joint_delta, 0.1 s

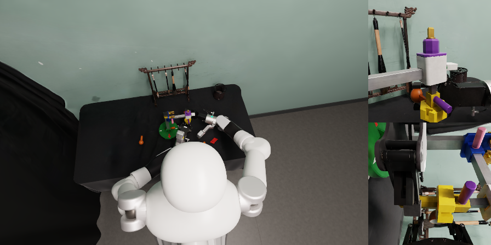R joints 62 25 -103 -37 -32 -36 -48, 582 -36 122, 42 91 1, 1 -2 100, 41. L joints -28 20 72 -78 -34 -15 33, 518 -33 96, 91 -42 -4, -42 -91 -3, 14. Camera -40 21 1267, 43 -2 -90, -10 -99 -2

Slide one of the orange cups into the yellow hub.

R500498499504498498497505 L501500500504499498499486
